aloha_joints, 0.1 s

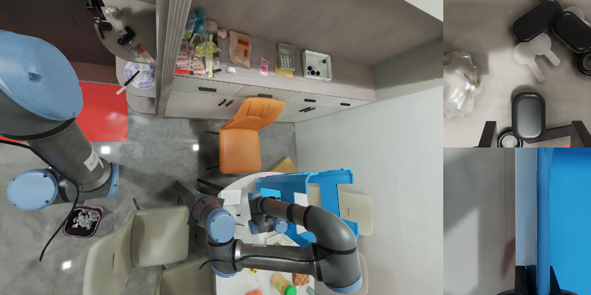R joints -153 -136 -142 23 100 -84, 117 -718 -155, 28 -15 -95, 34 -91 25, 12. L joints -67 -116 -88 -65 80 87, 667 391 125, 7 -15 -99, -91 -42 0, 50. Camera 175 28 878, 18 -33 -93, 28 -89 37
[-1.176, -2.033, -1.530, -1.140, 1.402, 1.512, 0.57, -2.667, -2.377, -2.470, 0.406, 1.754, -1.468, 0.14]

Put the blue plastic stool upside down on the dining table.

[-1.176, -2.033, -1.530, -1.140, 1.402, 1.512, 0.57, -2.666, -2.409, -2.471, 0.459, 1.755, -1.467, 0.00]
